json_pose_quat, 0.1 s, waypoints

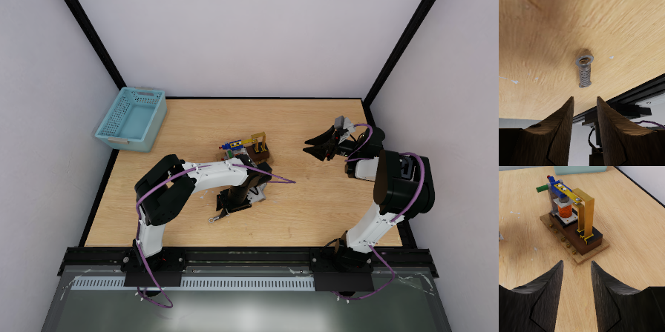R 362 -210 168, 30 95 1, 95 -30 -3, 30. L 159 92 48, -12 24 -96, -91 -41 1, 24. Camera -119 -3 849, 50 0 -86, 0 -100 0
{"right": {"position": [0.362, -0.210, 0.168], "rotation": [0.430, -0.572, -0.409, -0.566], "gripper": 0.030}, "left": {"position": [0.159, 0.092, 0.048], "rotation": [0.070, -0.830, 0.541, 0.115], "gripper": 0.024}}

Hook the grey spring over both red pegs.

{"right": {"rotation": [0.429, -0.573, -0.410, -0.566]}, "left": {"position": [0.161, 0.094, 0.023], "rotation": [0.067, -0.831, 0.541, 0.109], "gripper": 0.026}}
